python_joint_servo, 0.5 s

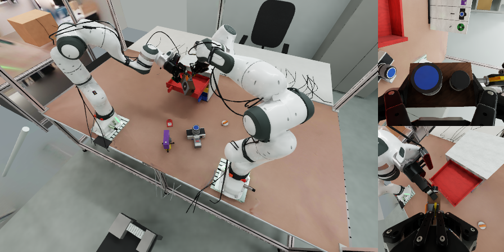R joints 27 -20 18 -124 30 126 -9, 327 -63 447, 6 51 -86, 67 -66 -35, 6. L joints -23 -7 -20 -132 -93 131 22, 338 -8 377, -11 -92 -37, 6 -38 92, 73. Camera -466 -403 1069, 53 25 -81, 43 -90 0
right.servo_j([0.475, -0.355, 0.318, -2.156, 0.527, 2.204, -0.156])
right.gripper.move(0.006)
left.servo_j([-0.400, -0.121, -0.351, -2.300, -1.623, 2.283, 0.384])
left.gripper.move(0.073)

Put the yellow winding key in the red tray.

right.servo_j([0.470, -0.371, 0.325, -2.173, 0.517, 2.210, -0.142])
right.gripper.move(0.000)
left.servo_j([-0.402, -0.118, -0.348, -2.294, -1.619, 2.285, 0.385])
left.gripper.move(0.033)
